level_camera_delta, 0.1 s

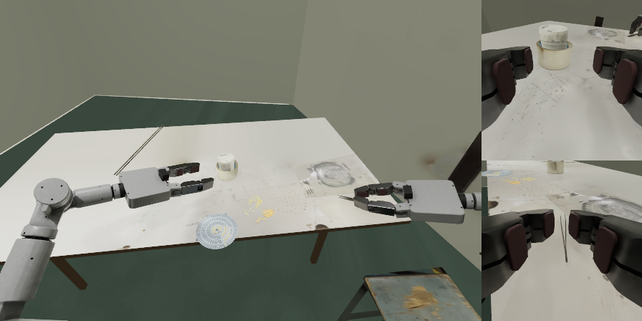R 423 634 584, -86 35 38, 42 1 91, 32. L -149 589 664, 79 26 55, 57 0 -82, 102. Base. Camera 659, 0 62 79, 100 1 0

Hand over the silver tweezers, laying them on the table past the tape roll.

R501501501500500500498 L500500500500500500501 B500500500
